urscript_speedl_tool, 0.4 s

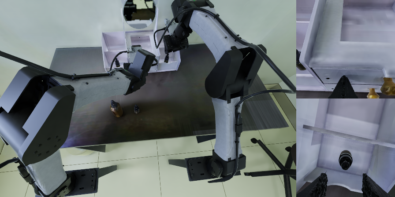R 130 448 500, -12 94 32, 94 1 33, 41. L -47 463 418, -14 50 85, 99 0 16, 0. Camera 568, 4 90 44, 100 -4 0

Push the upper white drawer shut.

speedl(in_tool([0.000, 0.000, 0.000, 0.00, 0.00, 0.00]), a=5) # right
rq_move(140) # right
speedl(in_tool([-0.002, 0.001, 0.000, 0.00, 0.00, 0.00]), a=5) # left
rq_move(254) # left
